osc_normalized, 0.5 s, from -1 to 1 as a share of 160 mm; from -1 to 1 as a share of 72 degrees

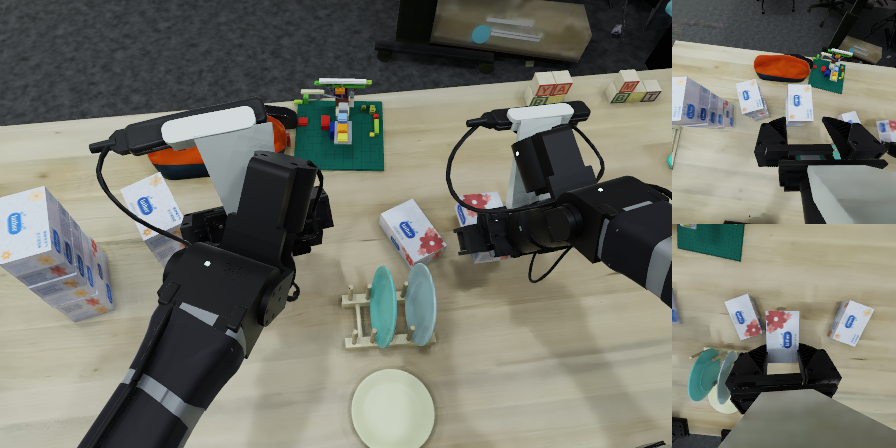R 356 -176 79, 39 10 -92, 11 -99 -6, 55. L 368 150 204, 74 9 -67, 14 -99 2, 80. Camera 19 90 768, 49 -5 -87, -11 -99 0

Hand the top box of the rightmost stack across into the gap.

[0.002, -0.002, -0.003, -0.003, -0.003, -0.001, 0.09, 0.003, 0.002, 0.003, -0.001, -0.004, -0.002, -0.74]
